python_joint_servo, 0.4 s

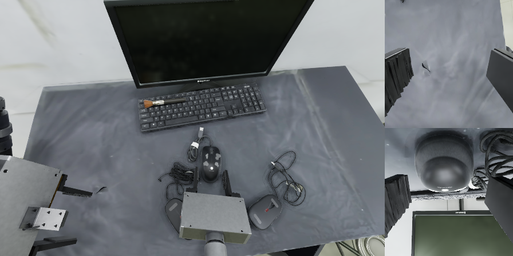R joints 23 68 -24 -58 21 8 -92, 616 -18 45, 55 65 -53, -75 66 4, 72. L joints -8 90 -45 -102 -52 124 -56, 327 68 159, 18 -17 -97, -68 -74 0, 72. Camera 503 -50 555, 28 32 -91, 81 -59 4
right.servo_j([0.401, 1.191, -0.418, -1.013, 0.365, 0.146, -1.605])
right.gripper.move(0.072)
left.servo_j([-0.136, 1.579, -0.782, -1.788, -0.908, 2.171, -0.982])
left.gripper.move(0.072)

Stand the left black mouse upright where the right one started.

right.servo_j([0.193, 0.835, 0.029, -1.360, 0.276, 0.120, -1.424])
left.servo_j([-0.139, 1.574, -0.784, -1.783, -0.909, 2.169, -0.975])
